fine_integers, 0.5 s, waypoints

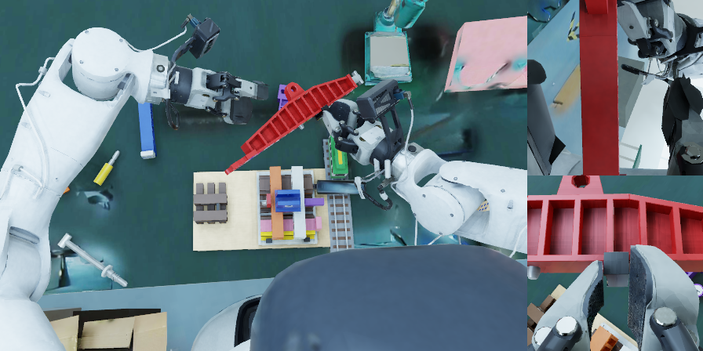R 473 -86 307, 73 63 -28, 56 -78 -30, 14. L 489 43 346, -11 -92 -37, -2 -37 93, 60. Camera 170 52 1050, 26 -2 -97, -7 -100 0
47270,-8595,30688,-20856,-4229,-13931,1352,48867,4275,34603,19519,-968,-928,5984

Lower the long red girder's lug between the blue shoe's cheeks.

47670,-6907,31917,-20286,-4860,-13976,0,48867,4275,34603,19481,-955,-907,6044
